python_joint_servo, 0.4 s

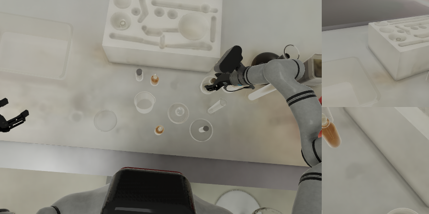R joints 45 84 -119 -55 -99 -63 136, 441 -221 84, 20 28 -94, 82 -58 0, 62. L joints 20 -102 23 97 90 108 -123, 227 412 256, 73 -33 -59, -39 -92 3, 66. Camera 154 12 854, 20 -4 -98, 9 -99 6
right.servo_j([0.790, 1.463, -2.077, -0.954, -1.731, -1.104, 2.371])
right.gripper.move(0.062)
left.servo_j([0.342, -1.782, 0.400, 1.702, 1.572, 1.889, -2.140])
left.gripper.move(0.066)

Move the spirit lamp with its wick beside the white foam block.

right.servo_j([0.791, 1.464, -2.080, -0.954, -1.730, -1.103, 2.373])
right.gripper.move(0.012)
